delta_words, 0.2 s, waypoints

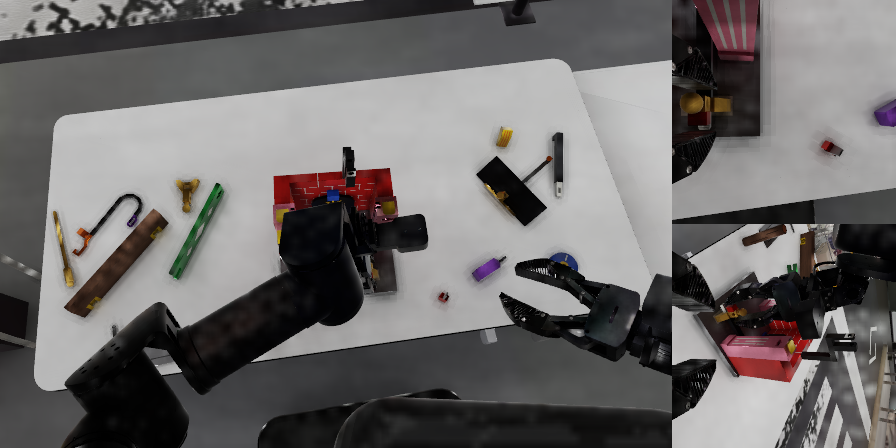R 265 688 166, -74 47 49, 55 0 84, 43. L 59 860 235, 26 96 1, 7 -1 -100, 38. Camera 925, 0 93 36, 100 0 0

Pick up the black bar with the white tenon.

R right 45 down 29 away 69 tipnear 5 cw 13 tipright 2 close 8 L left 33 up 68 near 2 tipaway 1 cw 7 open 1
